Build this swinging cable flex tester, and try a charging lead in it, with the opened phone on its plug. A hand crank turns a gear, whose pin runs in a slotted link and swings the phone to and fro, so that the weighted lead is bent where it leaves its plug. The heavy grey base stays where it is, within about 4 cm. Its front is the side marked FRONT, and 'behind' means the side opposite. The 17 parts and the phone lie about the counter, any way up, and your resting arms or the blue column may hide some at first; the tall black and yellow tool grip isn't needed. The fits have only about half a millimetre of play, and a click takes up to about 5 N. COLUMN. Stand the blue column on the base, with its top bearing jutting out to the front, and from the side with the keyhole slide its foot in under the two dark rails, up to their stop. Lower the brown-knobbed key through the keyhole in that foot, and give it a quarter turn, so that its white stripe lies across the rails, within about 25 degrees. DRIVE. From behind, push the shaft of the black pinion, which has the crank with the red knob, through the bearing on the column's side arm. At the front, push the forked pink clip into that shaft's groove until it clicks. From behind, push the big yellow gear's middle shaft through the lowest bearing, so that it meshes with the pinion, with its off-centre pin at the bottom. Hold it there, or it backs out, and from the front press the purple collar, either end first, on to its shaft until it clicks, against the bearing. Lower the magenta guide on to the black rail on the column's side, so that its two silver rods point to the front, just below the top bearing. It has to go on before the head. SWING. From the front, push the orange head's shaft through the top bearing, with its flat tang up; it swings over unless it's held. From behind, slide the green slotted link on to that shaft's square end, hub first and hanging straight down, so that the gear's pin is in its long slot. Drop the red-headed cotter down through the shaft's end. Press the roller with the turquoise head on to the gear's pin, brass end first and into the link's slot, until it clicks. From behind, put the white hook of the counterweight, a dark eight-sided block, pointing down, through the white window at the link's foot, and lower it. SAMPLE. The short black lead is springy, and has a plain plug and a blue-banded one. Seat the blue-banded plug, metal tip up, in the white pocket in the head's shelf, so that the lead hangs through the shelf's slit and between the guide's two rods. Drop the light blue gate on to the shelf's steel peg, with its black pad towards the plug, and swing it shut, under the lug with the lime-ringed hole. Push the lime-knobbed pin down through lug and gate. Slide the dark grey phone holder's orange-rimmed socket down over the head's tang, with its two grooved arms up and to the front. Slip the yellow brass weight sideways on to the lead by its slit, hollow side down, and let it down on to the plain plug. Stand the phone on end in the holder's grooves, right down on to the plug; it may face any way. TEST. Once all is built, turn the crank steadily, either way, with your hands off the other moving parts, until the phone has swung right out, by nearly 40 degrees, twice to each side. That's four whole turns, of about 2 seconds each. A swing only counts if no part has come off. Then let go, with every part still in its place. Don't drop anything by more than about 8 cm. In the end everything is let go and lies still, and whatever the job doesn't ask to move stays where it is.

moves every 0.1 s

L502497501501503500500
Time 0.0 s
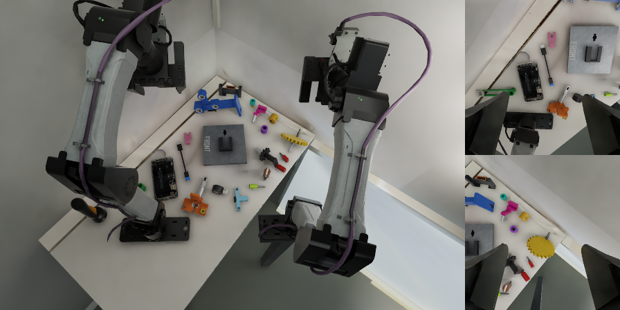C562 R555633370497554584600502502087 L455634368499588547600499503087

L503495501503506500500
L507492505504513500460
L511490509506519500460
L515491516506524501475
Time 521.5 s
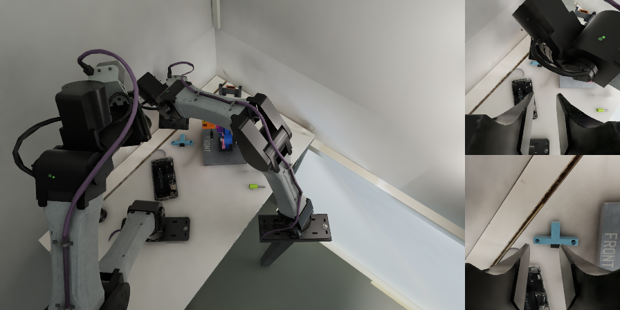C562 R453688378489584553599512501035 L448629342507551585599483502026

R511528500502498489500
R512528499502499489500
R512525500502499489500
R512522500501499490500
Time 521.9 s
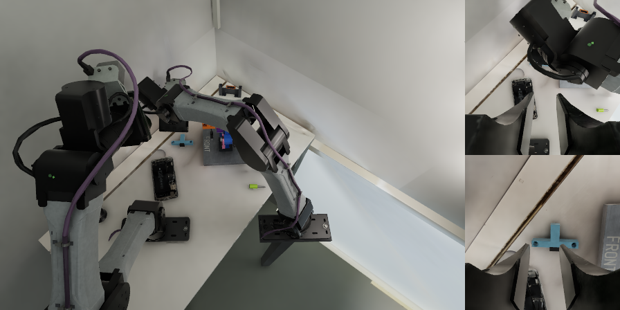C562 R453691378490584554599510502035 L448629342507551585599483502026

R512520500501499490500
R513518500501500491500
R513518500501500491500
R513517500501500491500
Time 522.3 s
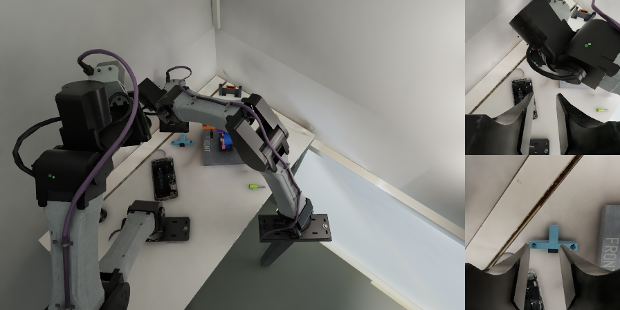C562 R454692378492583555600508503035 L448629342507551585599483502026

R511516499500500492500
R508510499500500495500
R504504499
hold
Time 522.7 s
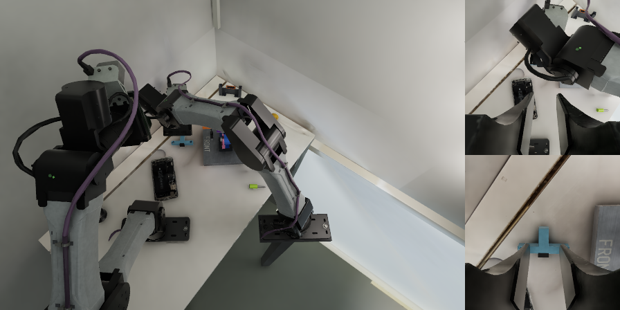C562 R457696378497584555600502503035 L448629342507551585599483502026

R500498500
R499498500
R499498500
R499498500
R499498500
R499498500
R499498500
R499498500
R499498500
R499501500
R499504501
R499511503
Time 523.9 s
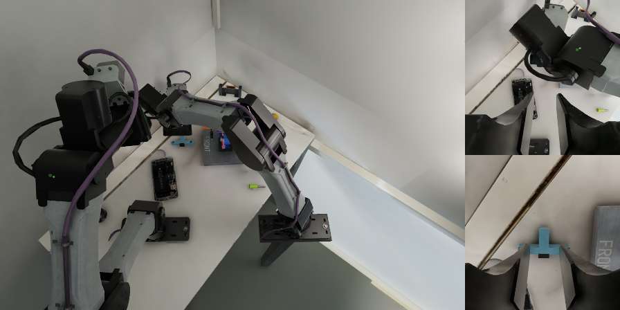C562 R456696378497583555600502503035 L448629342507552585599483502026

R500516504500501501500
R501517504
R501519503
R500519503
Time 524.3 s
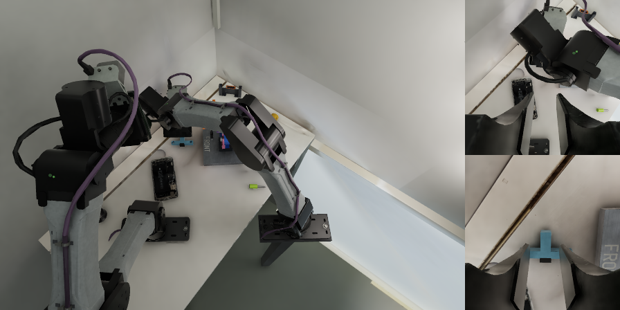C562 R456699378496583556600503503035 L448629342507552585599483502026

R500519502
R501516502
R501516502
R501516503
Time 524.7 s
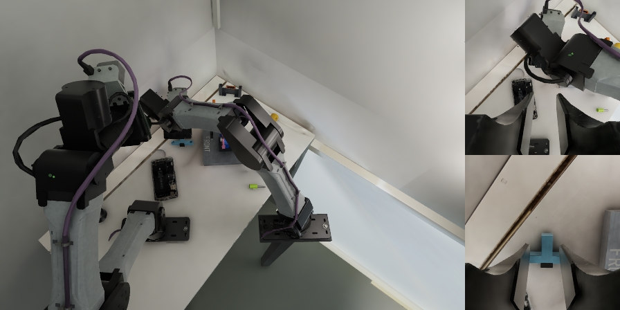C562 R455701379495582556600504503035 L448629342507552585599483502026

R502515503
R503515502
R504513501
R504512501
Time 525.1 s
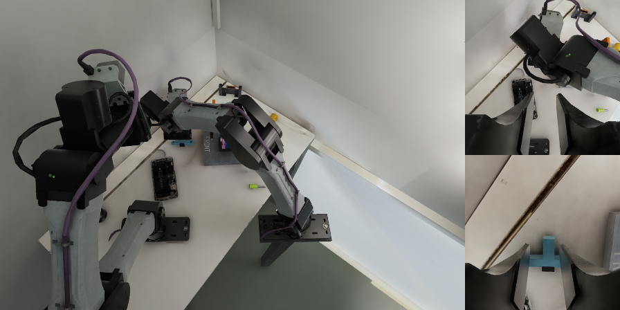C562 R455703379495582556600504503035 L448629342507552585599483502026

R504511501
R504510501
R504510501498500498500
R504510501498500498500
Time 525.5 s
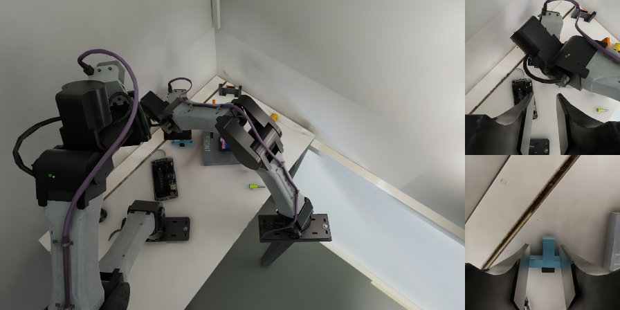C562 R455704379496583556600503503035 L448629342507552585599483502026

R504509501
R503505501
hold
hold
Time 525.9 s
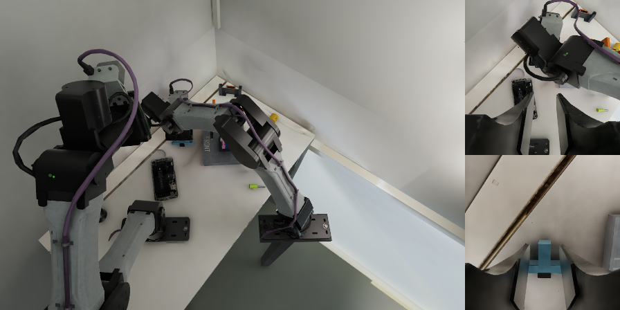C562 R456705380497583556600502502035 L448629342507552585599483502026

hold
hold
R499500499499500500465
R499500499499500500465
R499500500500500500482
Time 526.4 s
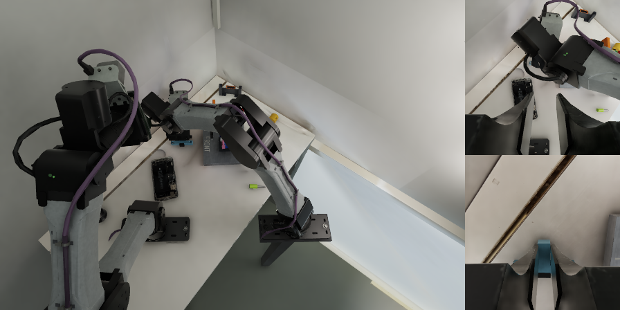C562 R456706379497583555600502503013 L448629342507552585599483502026

R499500500500500500487
R499499500500500500487
R499500500500500500487
R500492500
R500485499
R500474499
R500462500
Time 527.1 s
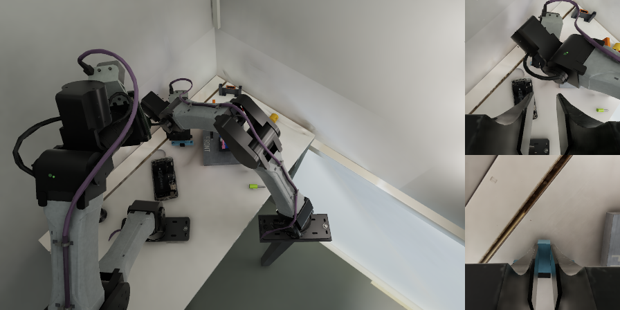C562 R456704379498584554600501503013 L448629342507552585599483502026

R499465501
R499471500
R501477499
R500478500
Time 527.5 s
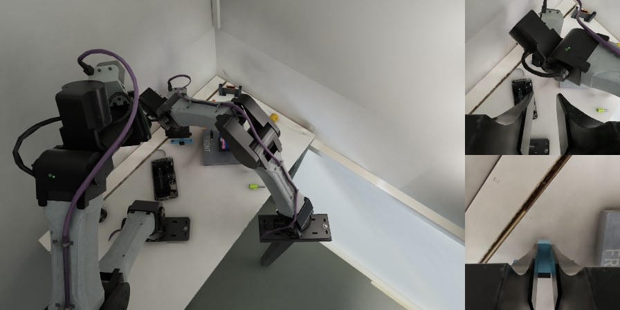C562 R457702379499585553600499503013 L448629342507552585599483502026

R498477501502501503490
R497477502502501503490
R497478502503501503490
R497481502503501503490
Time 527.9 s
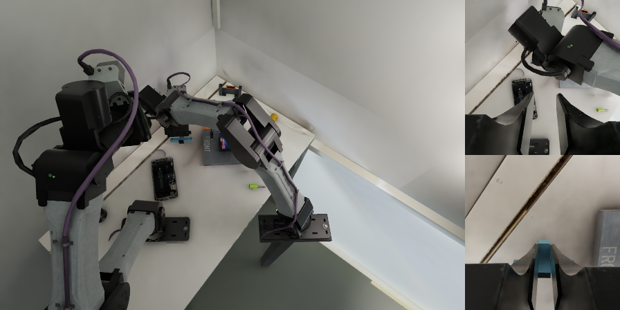C562 R456699379499584554600500503013 L448629342507552585599483502026

R499487501502500503490
R499494501
hold
R500504500
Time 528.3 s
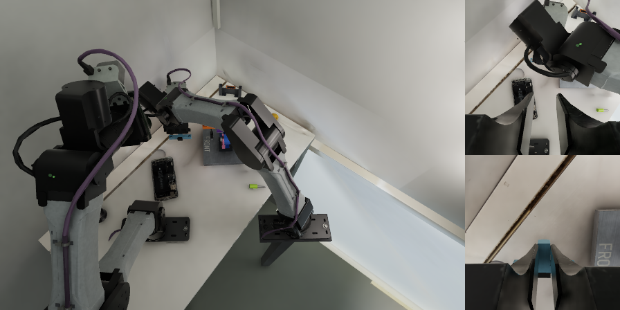C562 R456695379497583555600502503013 L448629342507552585599483502026

R500504500
R500504500
R500504500
R500504500
R500503500
R500503500
R500503500
R500503500
R500494499500501500490
R499486499500502501490
R500466497500501502490
R501446496500501504490
R502434495500496505490
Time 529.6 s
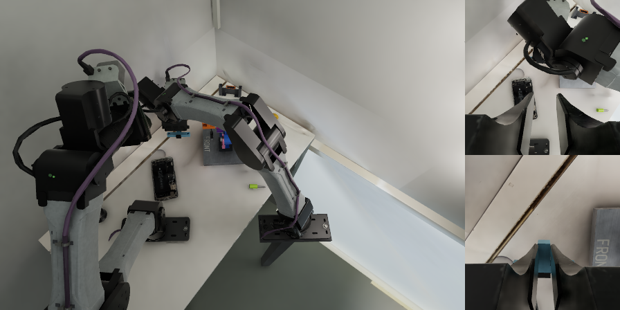C562 R455689379495584555600504502013 L448629342507551585599483502026

R506429493500491505490
R511436492500484503490
R515446492500479501490
R515456491499475499490
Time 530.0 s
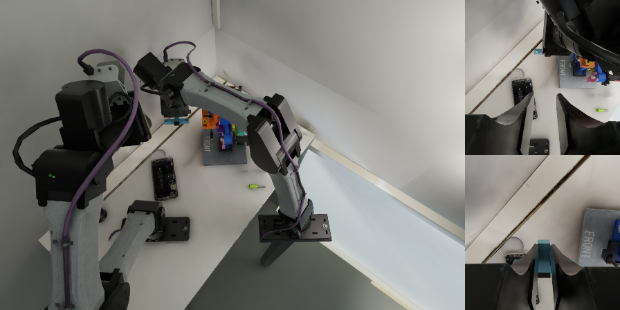C562 R457671379483582554598511514013 L448629342507551585599483502026

R513459491500472499490
R512462490500471499490
R511462490501470499490
R510463491502470500490
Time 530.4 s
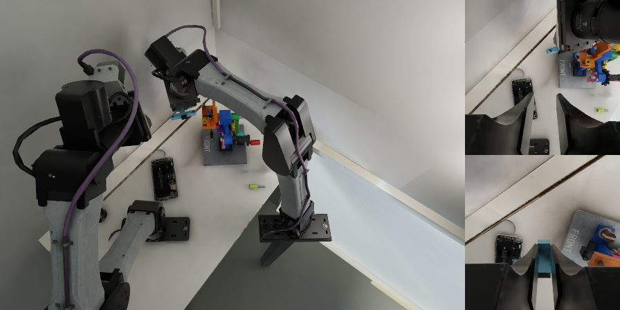C562 R461662378471583548592510537013 L448629342507551585599483502026

R509465491503469500490
R510469490503469500490
R509472490503469500490
R508475490503469499490
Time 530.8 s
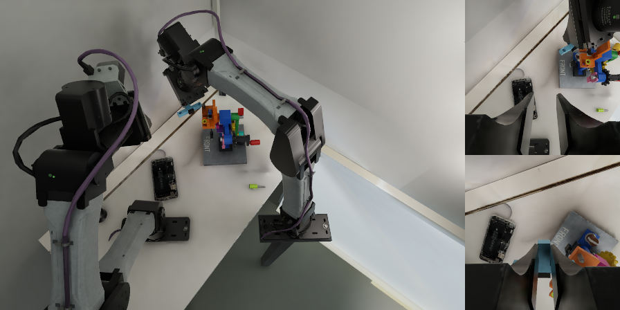C562 R465656377461583540580509560013 L448629342507551585599483502026

R507478490503469499490
R506482490504469499490
R506486490504469498490
R505490490504469498490
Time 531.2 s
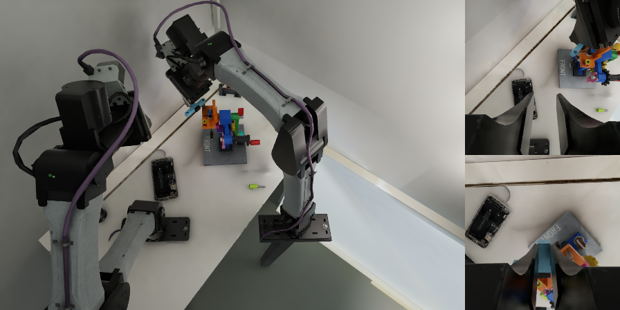C562 R468655376454584530562506579013 L448629342507551585599483502026

R503492490504469498490
R501495492504474499490
R499498493504479499490
R499500495503483500490
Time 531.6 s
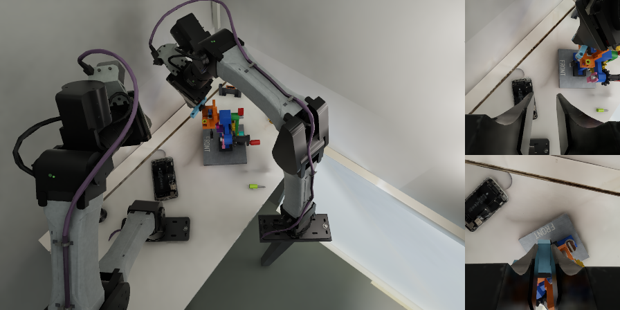C562 R468655375450584522543502590013 L448629342507551585599483502026

R499502495501488500490
R499505495500491500490
R500505495499494500490
R500503496499496501490
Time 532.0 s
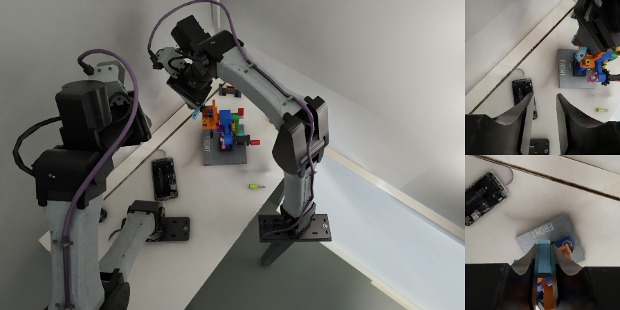C562 R469656374450584520538501593013 L448629342507551585599483502026

R499499497500496501490
R498498497500497502490
R498498498500497502490
R498498498500497502490
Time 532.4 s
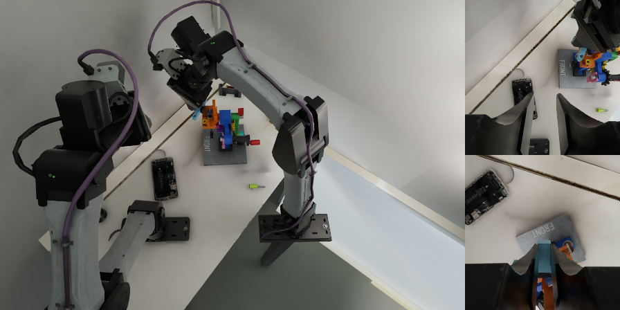C562 R469657374450584519537501593013 L448629342507551585599483502026

R498497498500497502490
R499497499
R499497499
R500498499
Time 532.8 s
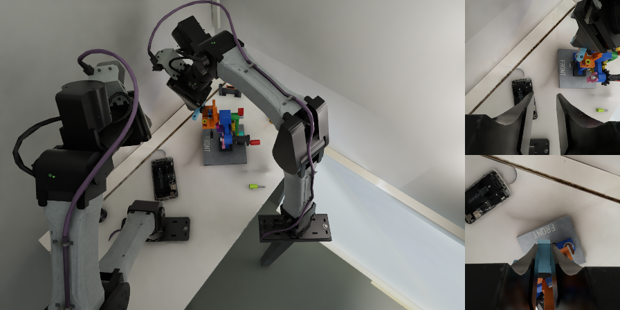C562 R468657373448584517535502594013 L448629342507551585599483502026

R500498500
hold
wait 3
R500502500
R500504500502500501490
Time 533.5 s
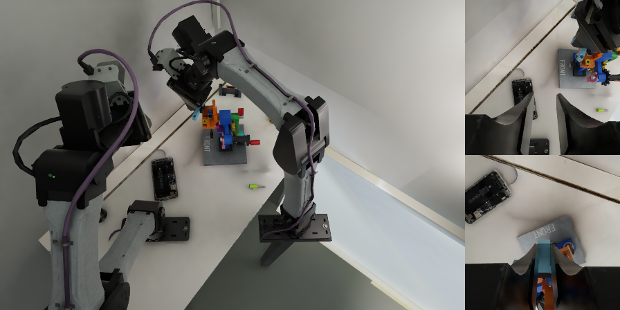C562 R468656373448584518534502594013 L448629342507551585599483502026

R500504500
R499502501
R498500503
R498500503
